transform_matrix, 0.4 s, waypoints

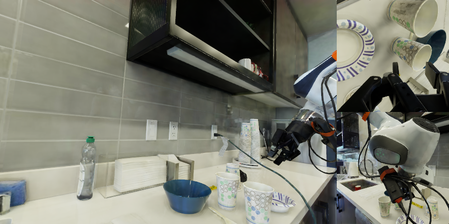R 441 -182 194, 40 51 -76, 21 76 62, 40. Camera 235 532 289, 76 -65 8, -65 -75 7
matrix: -0.891 0.206 0.404 0.441 0.407 0.756 0.512 -0.182 -0.200 0.621 -0.758 0.194; gripper: 0.040

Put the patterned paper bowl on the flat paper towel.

matrix: -0.758 0.345 0.554 0.398 0.653 0.406 0.639 -0.308 -0.005 0.846 -0.533 0.055
